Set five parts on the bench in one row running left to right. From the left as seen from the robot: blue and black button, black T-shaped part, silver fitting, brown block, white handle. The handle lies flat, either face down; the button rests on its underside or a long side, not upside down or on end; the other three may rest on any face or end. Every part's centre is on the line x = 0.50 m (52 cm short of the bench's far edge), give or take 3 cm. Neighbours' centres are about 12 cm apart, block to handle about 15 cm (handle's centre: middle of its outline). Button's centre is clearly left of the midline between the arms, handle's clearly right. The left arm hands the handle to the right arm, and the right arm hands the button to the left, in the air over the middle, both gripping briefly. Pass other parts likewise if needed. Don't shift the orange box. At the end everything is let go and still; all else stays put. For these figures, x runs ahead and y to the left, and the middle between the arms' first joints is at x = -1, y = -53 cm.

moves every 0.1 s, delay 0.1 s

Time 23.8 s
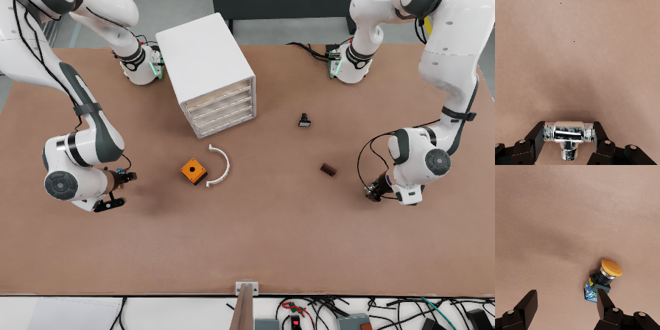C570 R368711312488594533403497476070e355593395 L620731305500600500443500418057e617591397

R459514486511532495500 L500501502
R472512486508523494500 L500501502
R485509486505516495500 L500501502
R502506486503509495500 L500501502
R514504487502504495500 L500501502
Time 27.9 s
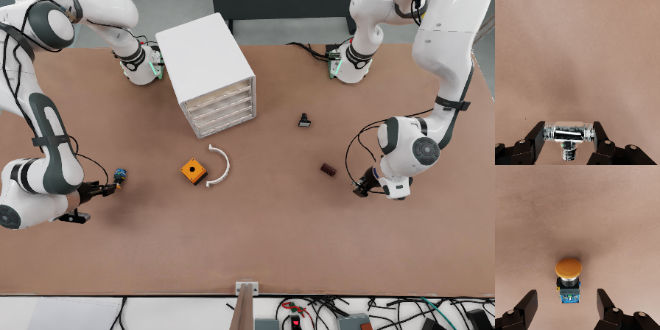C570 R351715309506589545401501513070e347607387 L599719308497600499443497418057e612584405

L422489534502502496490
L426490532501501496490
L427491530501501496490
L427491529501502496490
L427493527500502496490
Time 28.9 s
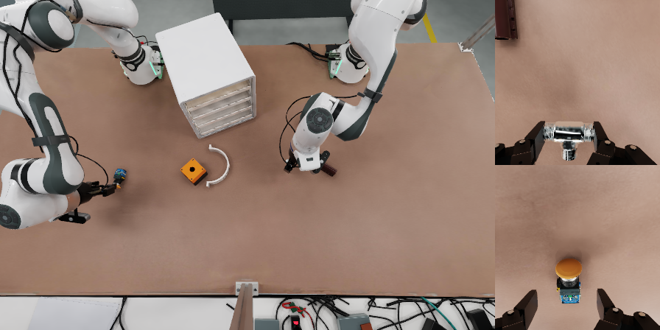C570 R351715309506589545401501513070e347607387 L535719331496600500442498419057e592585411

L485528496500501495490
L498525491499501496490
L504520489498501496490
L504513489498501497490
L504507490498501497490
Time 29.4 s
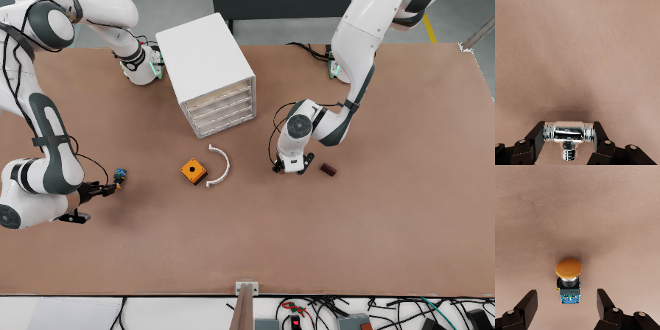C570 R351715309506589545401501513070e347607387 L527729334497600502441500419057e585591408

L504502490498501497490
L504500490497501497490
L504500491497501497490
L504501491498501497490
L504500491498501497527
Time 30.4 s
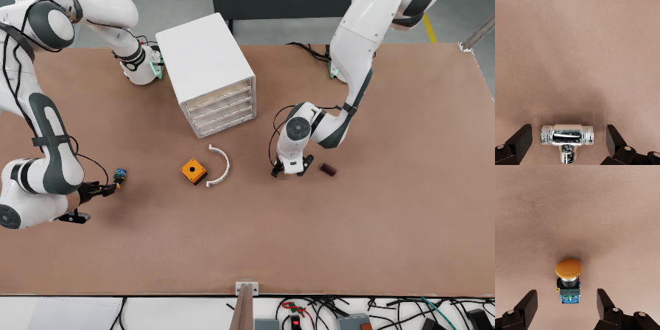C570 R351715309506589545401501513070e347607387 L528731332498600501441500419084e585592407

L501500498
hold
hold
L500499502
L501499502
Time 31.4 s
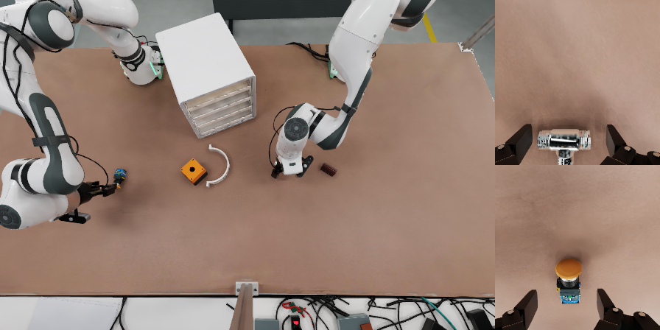C570 R351715309506589545401501513070e347607387 L528731331500600500441500419084e584593407

L500489500
L500479500
L505469510500504500500
L510462521500508500500
L521463543500518501477
L531467563501526501477
L539474579501534501478
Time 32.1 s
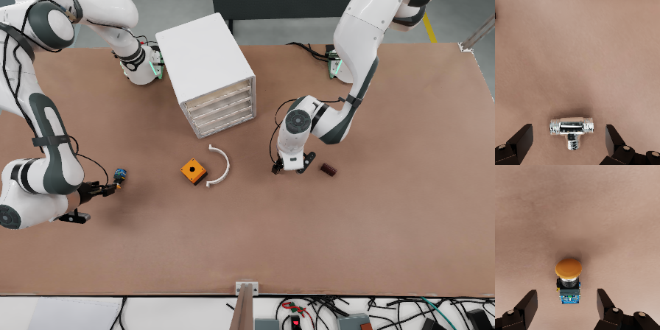C570 R351715309507589545401501513070e347607387 L530723334501600500434501425075e587587411

L543479584500538502494
L544483584499541503500
L545486582499542503500
L545488580498542503500
L545489579498541503500
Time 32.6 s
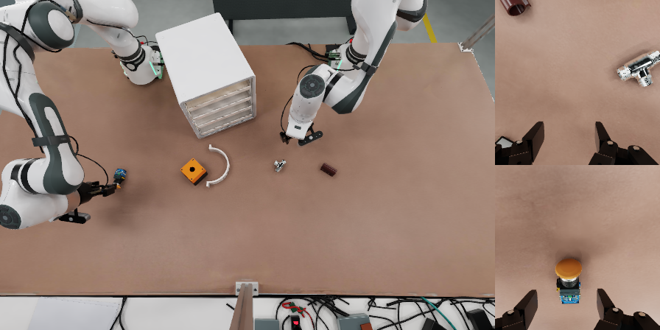C570 R351715309507589545401501513070e347607387 L542717362502600503407503463061e598573427

L542490574497535503500
L539490569497530503500
L531490554497521503500
L524491541498514503500
L515492524498508504500
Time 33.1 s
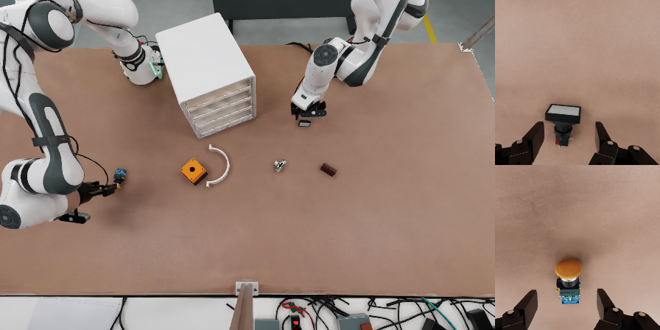C570 R351715309507589545401501513070e347607387 L555716386503600502400503501061e607566443

L507494513498505504500
L502496507498503504500
L500497505498502504500
L499497504499502504500
L499497504499502504500
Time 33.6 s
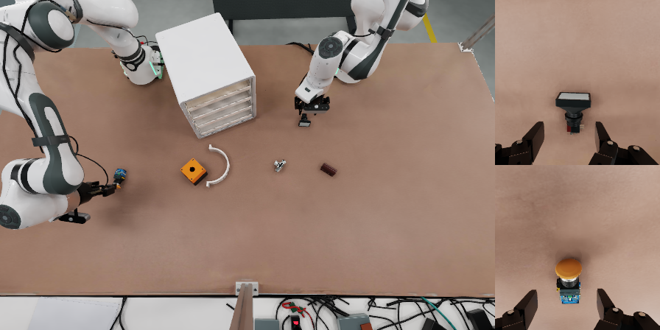C570 R351715309507589545401501513070e347607387 L558715390503600501400503505061e610564449

L500497504499501503500
L501496502
L501497501
L501498500
hold
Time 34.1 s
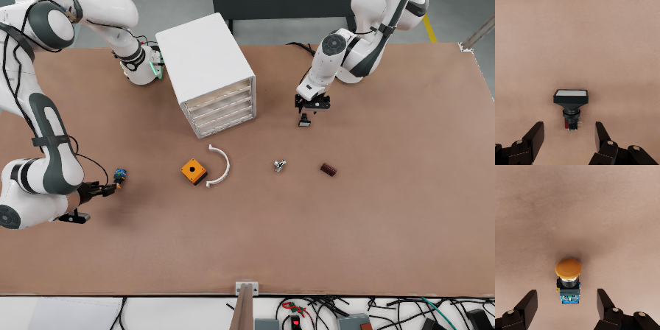C570 R351715309507589545401501513070e347607387 L557714391500600500400500507061e611564451

hold
L500501498
L500501498
L500501498
L500501498
L499501499
hold
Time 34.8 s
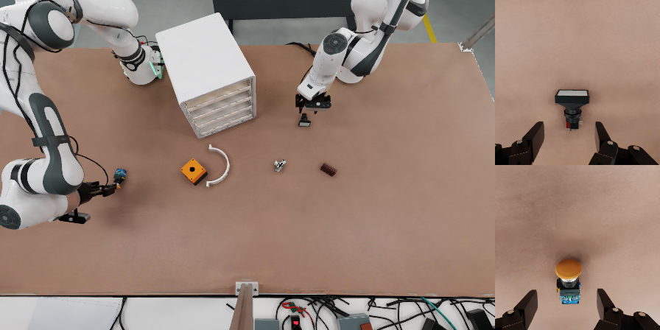C570 R351715309507589545401501513070e347607387 L558714391500600500400500506061e611564451

L498501500
L499501500
L499501499
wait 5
L500509501
L500517502
L500528502
L500537502499501500500
L501538501
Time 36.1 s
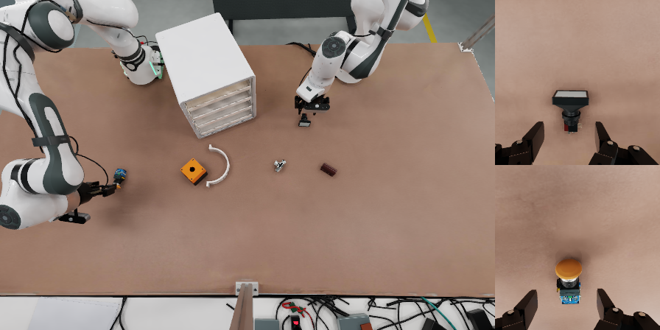C570 R351715309507589545401501513070e347607387 L557718391499600501400499506061e609565448

L502535502
L501528502
L500520500
L500511498
L500504497
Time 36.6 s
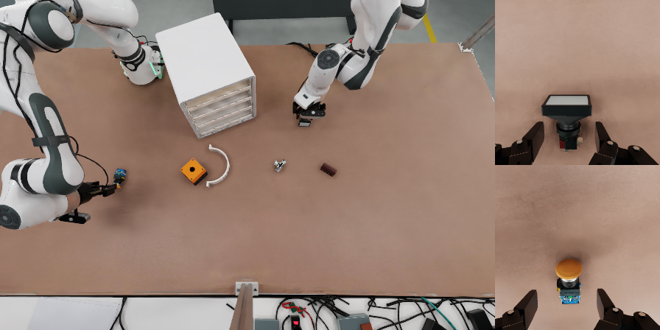C570 R351715309507589545401501513070e347607387 L557729393499600502400499508061e603568436

L501500497
L501499497
L502499498
L502499498
L502499499499500499460
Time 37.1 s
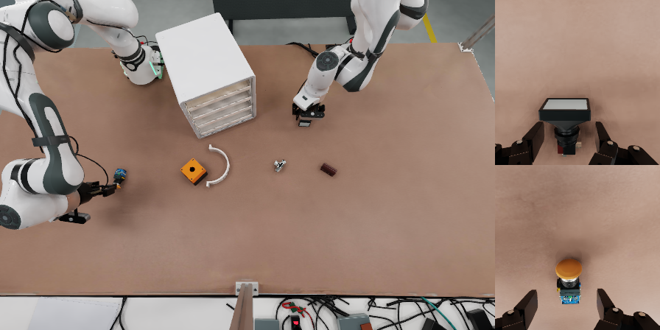C570 R351715309507589545401501513070e347607387 L557730392500600501400499507061e602569435

L502499501499500500460
L501499501500500500460
L500499502500500500460
L501499502500500500471
L501499502500500500472
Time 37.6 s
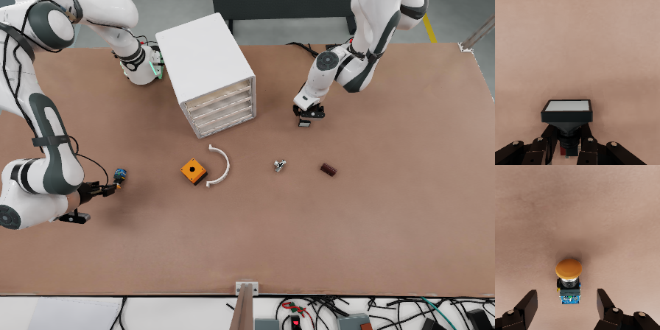C570 R351715309507589545401501513070e347607387 L557730391500600501400500507029e602569435

L501499502500500500472
L501499502
L501499502
L501499502
L501499502
L501499502
L501499502
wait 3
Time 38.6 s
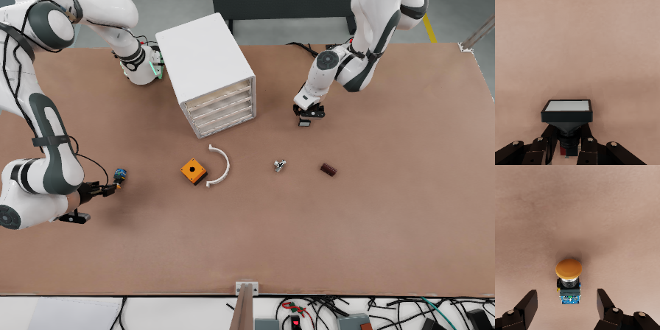C570 R352715309507589545401501513070e347607387 L558730392500600501400500507029e603569435

hold
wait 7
L499489499
L499478500
L499467488
L500460478
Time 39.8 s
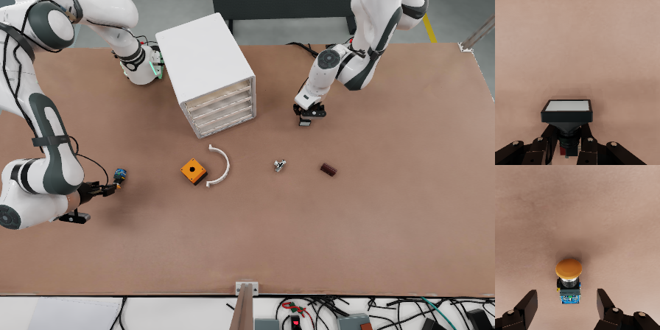C570 R352715309507589545401501513070e347607387 L557728391499600500400499505029e604568437

L500463451
L500470429
L501484411
L501497402
L500511399503502498490
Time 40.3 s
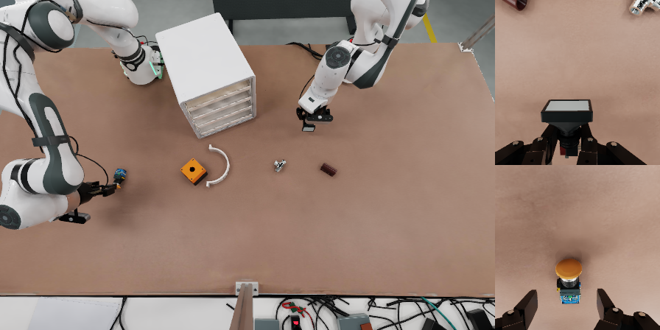C570 R351715309507589545401501513070e347607387 L557713373498600498400498505029e608566441

L498521398503502497490
L498532407503503497490
L498538416503503497490
L500544441503504497490
L502547461503504497490
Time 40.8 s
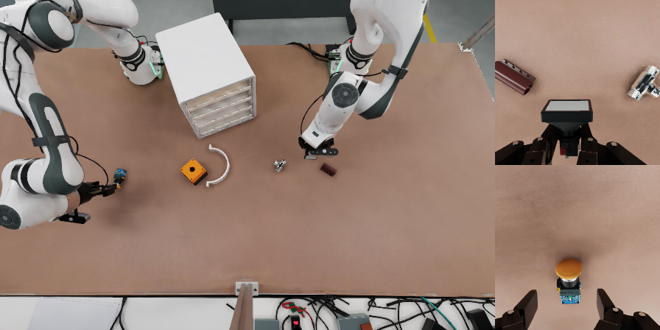C570 R352715309507589545401501513070e347607387 L556715342497600498400497503029e603573423

L503544478503504497490
L504538487502503497490
L504529489500503498490
L505523489499503498490
L505519489499503498490
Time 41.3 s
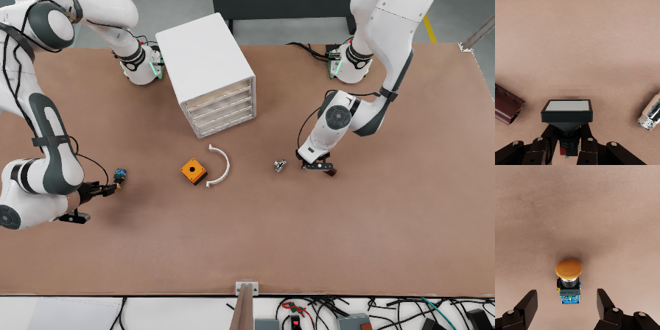C570 R351715309507589545401501513070e347607387 L555725337498600501400498504029e600580413

L505518490499503498490
L505517490500503498490
L505517490500503498490
L505517490500503498526
L505516491500503498526
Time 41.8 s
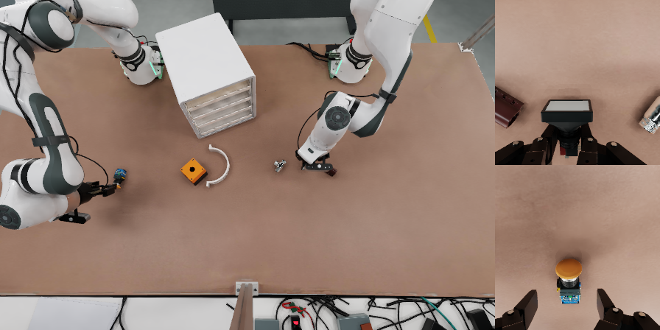C570 R351715309507589545401501513070e347607387 L555726336498600501400498504029e600581412

L505516491500503498526
L505515491500503498518
L504514492500502499506
L503511493
L502506496
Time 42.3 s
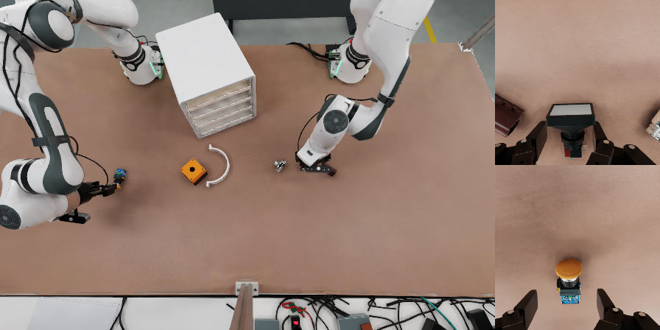C570 R351715309507589545401501513070e347607387 L556729335500600501400500506055e599583410

L500501498
L499497501
L498496502
L499496503
L500496503
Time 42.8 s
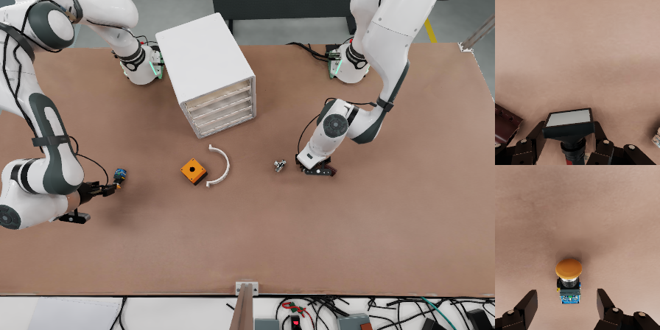C570 R352715309507589545401501513070e347607387 L556731333500600501400500506055e599585408

L501496503
L502497503
L502497503
L502498503
L502499504
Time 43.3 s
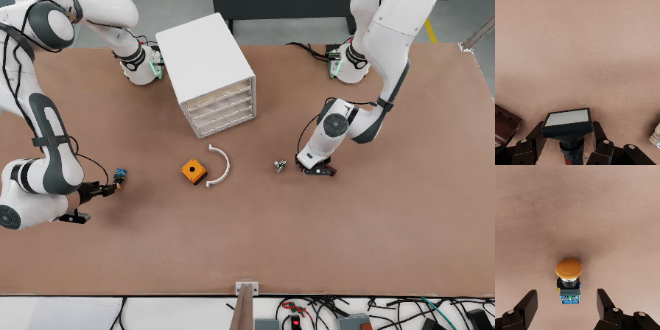C570 R352715309507589545401501513070e347607387 L556730333500600500400500507055e599584408

L501499504
L501500503
hold
hold
hold
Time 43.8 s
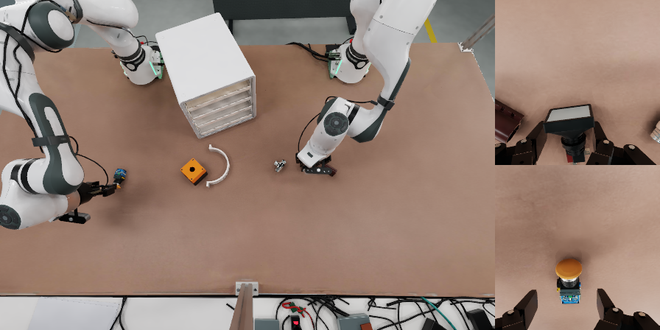C570 R352715309507589545401501513070e347607387 L557730334500600501400500507055e599583409

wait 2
L499490499
L499480499
L506469498500506500500
L513462498501512499500
L530464496501524499535
L543470493501533499535
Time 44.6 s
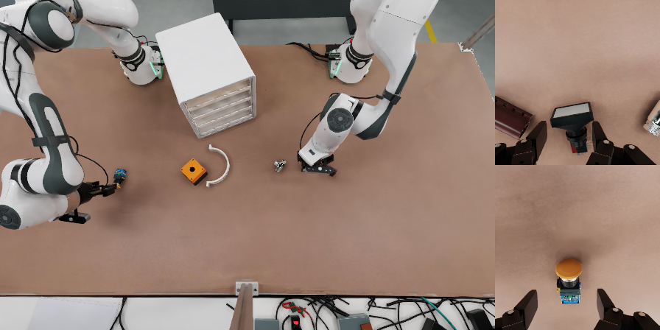C570 R352715309507589545401501513070e347607387 L558723332500600500401500515055e602581412

L551481492501535500533
L552489492501534500521
L542496495501525499509
L530499497501518499500
L514500499501510499500
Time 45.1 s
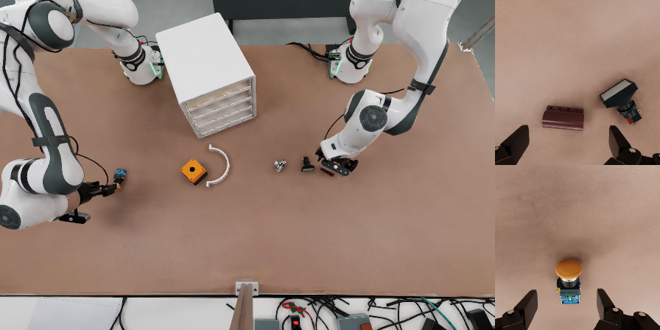C570 R352715309507589545401501513070e347607387 L576716328500600500414500552089e610576415

L504499500501506499500
L499499501501503499500
L498499501
hold
hold
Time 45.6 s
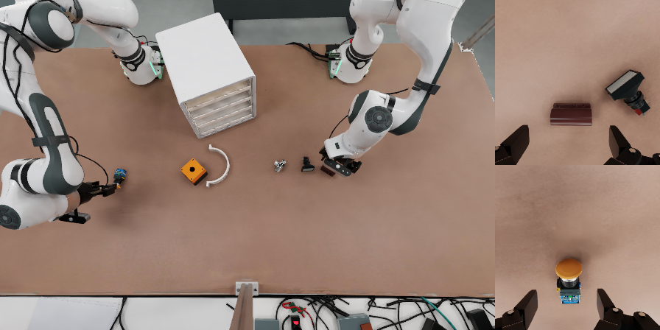C570 R352715309507589545401501513070e347607387 L578716328500600500418500557089e611576415

hold
hold
L500498498
L500499497
L499499498
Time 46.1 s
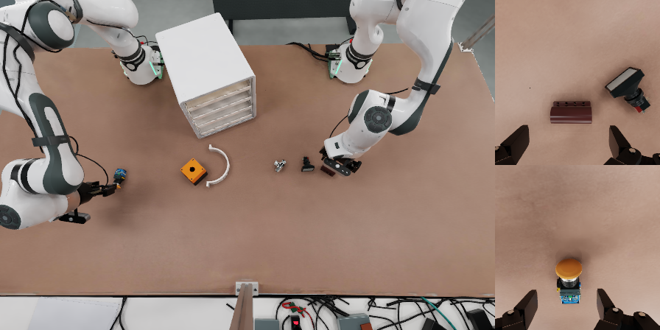C570 R352715309507589545401501513070e347607387 L578716329500600501418500558089e611576415

hold
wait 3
L500509500
L500517500500498500500
L500529500500497501500
L500540500499495501500
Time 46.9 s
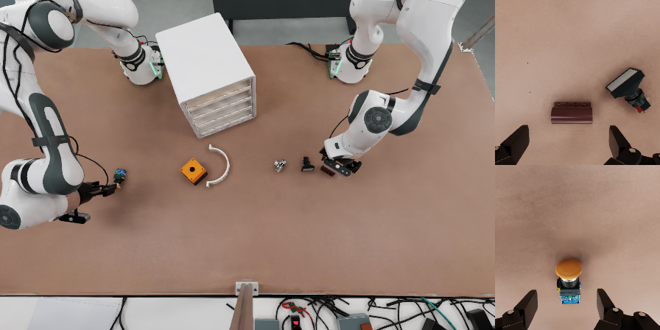C570 R351715309507589545401501513070e347607387 L578716329501600501419500558089e611577415

L500542498499496501500
L500541498498497500500
L500533497498497500500
L499525496498497500500
L498516495498498500500
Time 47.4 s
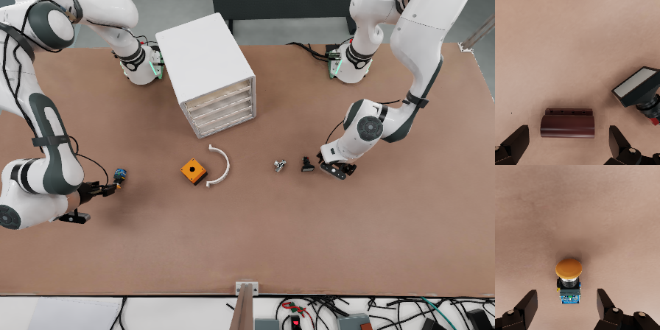C570 R351715309507589545401501513070e347607387 L579728330500600502417499556089e610581409

L498510494
L498506493
L499505494498498500500
L499506494498498500500
L499506496
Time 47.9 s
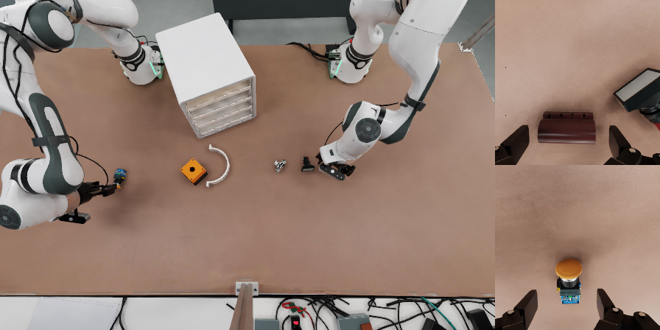C570 R351715309507589545401501513070e347607387 L579730329500600502417499556089e610582407

L499505497499499500460
L499504498499499500460
L500501499500500500460
L500500500500500500460
L501499500500500500460
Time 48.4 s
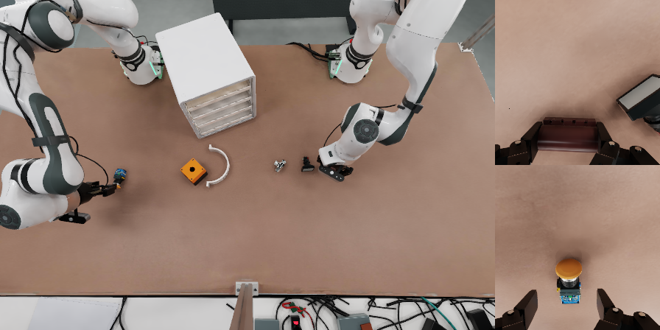C570 R351715309507589545401501513070e347607387 L578731328500600500416500555063e609583406

L501499501500500500460
L501499501500500500460
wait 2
R500507503 L500488501
R501514506 L500476501
R502525512 L490458502
R502534516 L480442504
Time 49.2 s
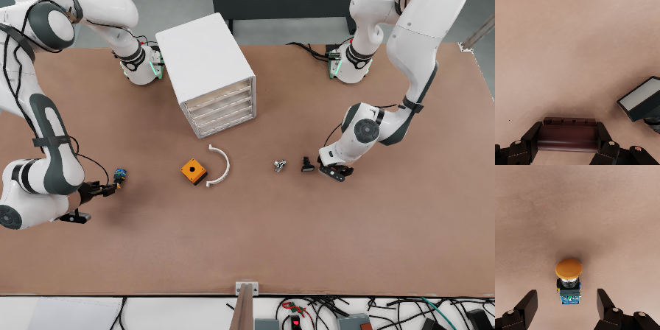C570 R352716309507589546401501513070e347607387 L578730327500600500416501555063e609582407

R502535517 L455440508
R501531516 L433444511502501501490
R500523513 L415460513
R499517511 L406475513
R498510507 L404488512503500501490
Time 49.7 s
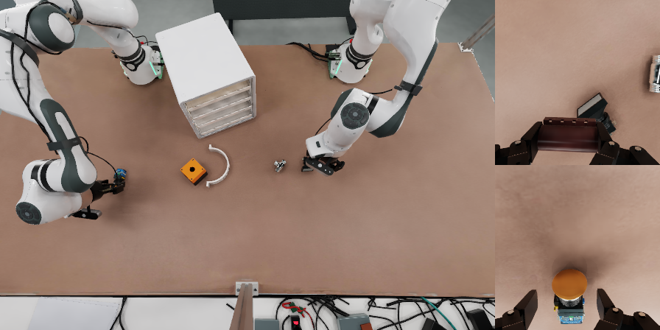C570 R353727314507588546401501513070e347608386 L559712328501600498417502556063e605578414

R498506505 L404497508503500501490
R497503503 L405505504503501500490
R497502502 L406510501503501500490
R497502502 L407517500
R497502502 L407522499
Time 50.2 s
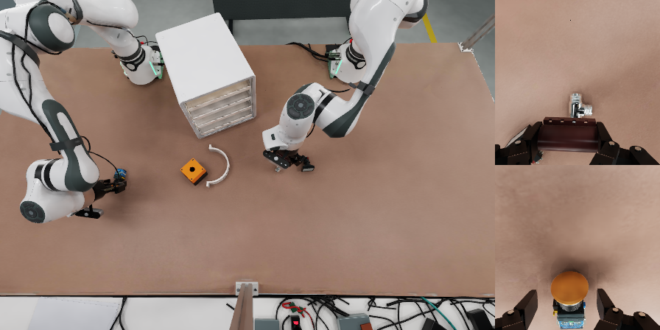C570 R353729315507588546401502513070e347608386 L524709332500600498418501557063e593584411

R497501503499500501460 L420533498
R497499504499500501460 L433541497502501499490
R497497503499499501460 L458544496
R497496502500499501460 L478543495
R498496502500499501464 L492533494
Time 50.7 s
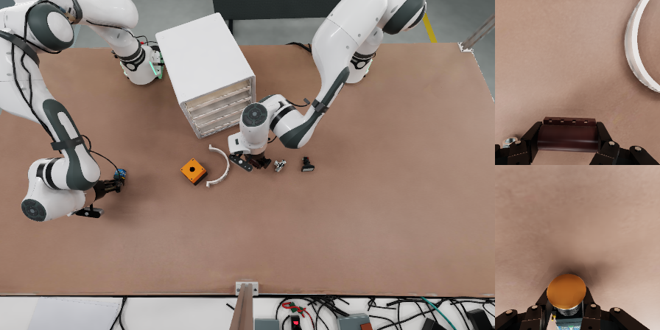C570 R353730315507589545401501513035e347607387 L498722333500600499419500558063e579600404

R499499501500500500466 L497523494
R499500500500500500466 L497512494
R500501499500500500466 L496507496
L496504498
L496503499
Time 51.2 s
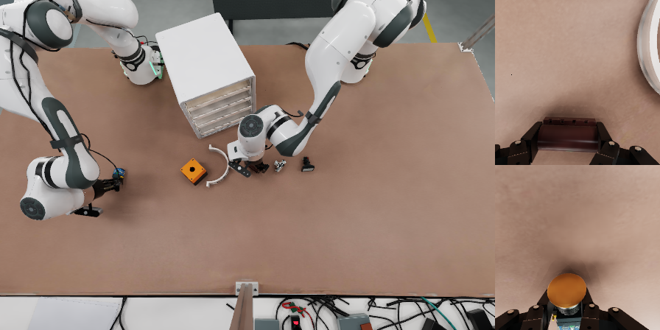C570 R352729316507589545401501513033e347606387 L498730332501600500418501558063e576607401

L496503499
L496503499
L496502499500500501526
L496502499500500501526
L496501499500500501526
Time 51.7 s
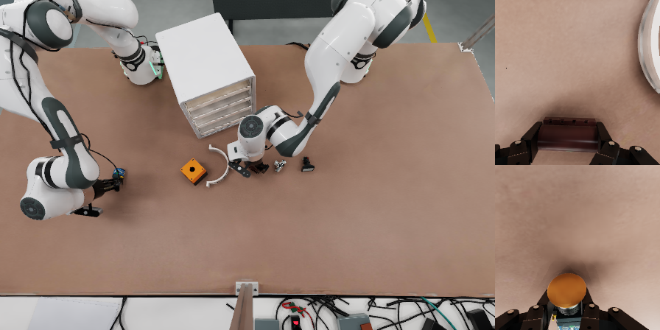C570 R352729316507589545401501513033e347606387 L497731332501600500418501558066e576607401

L497501499500500501519
L497501499500500501507
L498501500
L498501501
hold
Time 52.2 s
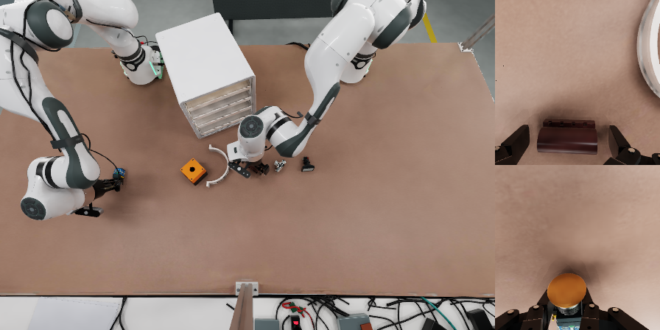C570 R353729316507589545401501513033e347606387 L497731332500600500418500558089e576608401

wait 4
R501490500 L500491501
R501480500 L500482501
R508467501500502499490 L501463498498508502482
R516455504501503499490 L504446497495516505482
R541454506501509499490 L509435494492527508483
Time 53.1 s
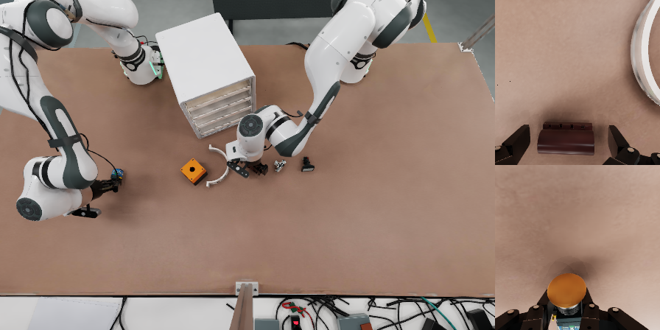C570 R352725314506589544401500513033e348605388 L495728330498600498420500560080e577606401

R563458508501514499490 L515432493489535511500
R581467510501519499490 L522437493489539513500
R589474513502522499490 L526443495489541515500
R590479515502526499490 L527447496491541516500
R588481513501529499490 L524449497493541517500
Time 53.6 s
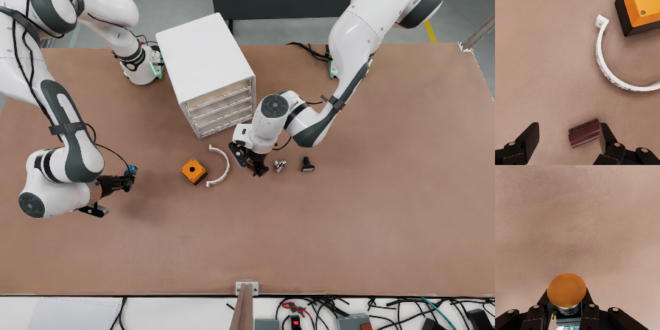C570 R376713314515589542405501531033e354599391 L495705323478597489453499588071e589593403

R586483512501531500490 L521451497495536516500
R584483512501532500490 L518454496497532514500
R584483512500533500490 L513463499498523511500
R584483512500533499490 L509471503500517507500
R583483513500534499490 L504483508501511504500
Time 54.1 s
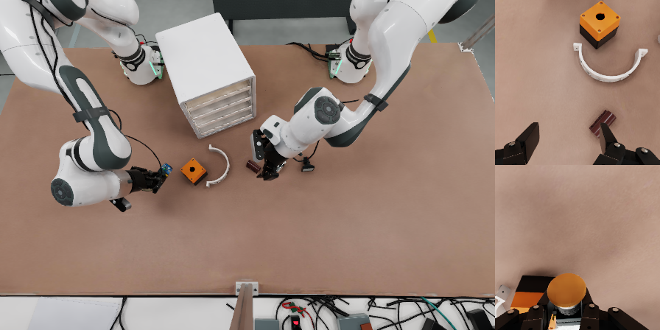C570 R410708315529589534423501564033e362594394 L501688317457590495491501600071e606588401

R582483513501534499490 L500490511502507502500
R582483513501534500490 L499495511502505501500
R582483513501533500490 L500496511502503501500
R582483512501532500490 L501497509502503500500
R583484511501531499490 L502497509502503500500
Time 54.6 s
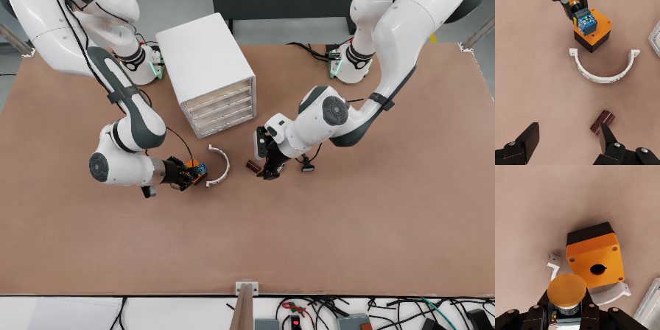C570 R443704316540590519455501589033e372590400 L501685317455589497496501600071e609588401

R582484510501529499490 L503497507
R582484509501528499490 L503497505
R575485508501524499490 L504497502
R569486504501520498490 L503497501
R551490499501514498490 L502498501
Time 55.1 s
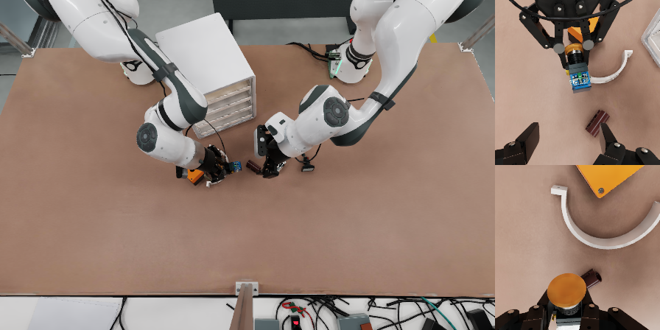C570 R475698320544590505486502599033e383590404 L501685319455589500499500600071e609587401

R537495495501511499490
R520500492501507499490
R509503491501505499490 L501502501
R503503491501503500490 L501502501
R500502493 L501502501
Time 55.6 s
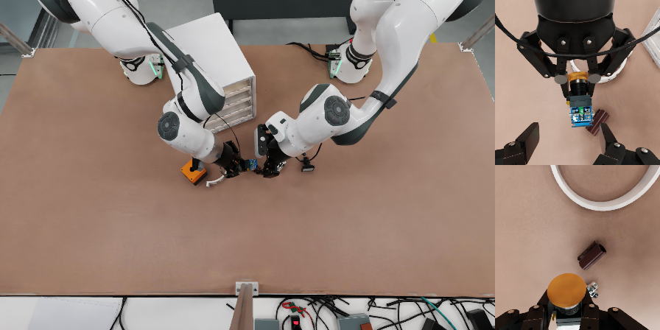C570 R487696321545589501496501600033e389591406 L502684319455589500499500600071e609587402

R501501494
R501501497
R501501498
R500502499
hold
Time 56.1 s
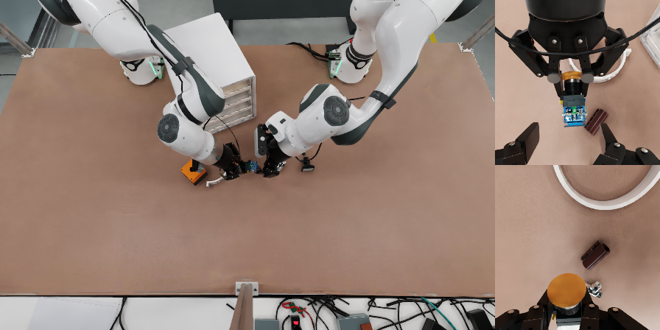C570 R488696319545589500498501600033e390592405 L502684320455589500499499600071e609587402

hold
hold
hold
hold
L494510501
